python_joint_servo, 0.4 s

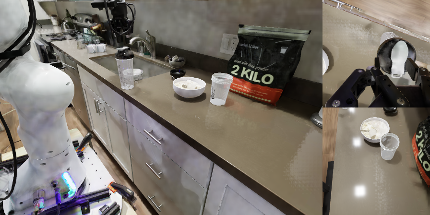R joints 22 -5 15 -114 -2 109 20, 433 317 255, 3 -4 -100, -31 95 -4, 51. Camera -2 -502 415, 55 66 -51, 77 -64 0
arm.servo_j([0.387, -0.088, 0.257, -1.981, -0.030, 1.909, 0.357])
arm.gripper.move(0.051)

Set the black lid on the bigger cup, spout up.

arm.servo_j([0.388, -0.162, 0.243, -2.049, 0.021, 1.904, 0.326])
arm.gripper.move(0.052)
